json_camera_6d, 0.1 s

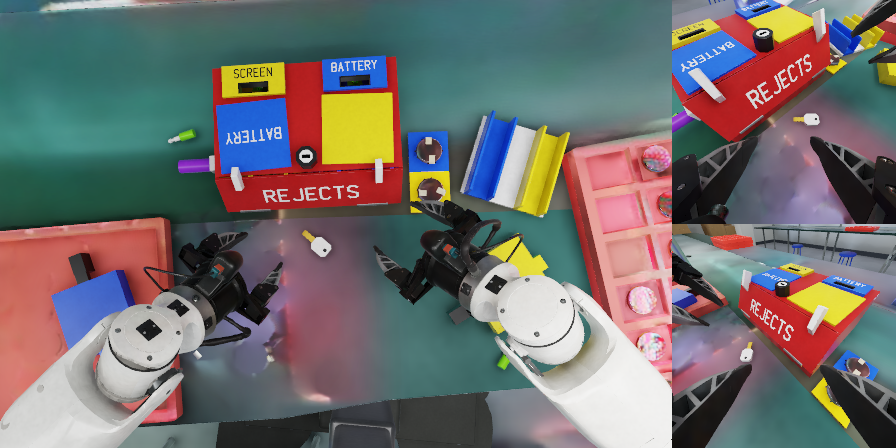R 93 11 760, -58 -41 70, 64 -77 7, 82. L -119 46 783, 44 -40 81, 76 64 -10, 67. Camera 868, -5 -9 -99
{"right": {"position": [0.093, 0.011, 0.760], "rotation": [-0.509, -0.492, -0.706, 0.637, -0.767, 0.075], "gripper": 0.082}, "left": {"position": [-0.119, 0.046, 0.783], "rotation": [0.473, -0.662, -0.582, 0.765, 0.636, -0.102], "gripper": 0.067}}

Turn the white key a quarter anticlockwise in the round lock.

{"right": {"position": [0.051, 0.022, 0.783], "rotation": [-0.504, -0.499, -0.705, 0.637, -0.766, 0.086], "gripper": 0.082}, "left": {"position": [-0.119, 0.046, 0.783], "rotation": [0.473, -0.662, -0.582, 0.765, 0.636, -0.102], "gripper": 0.068}}
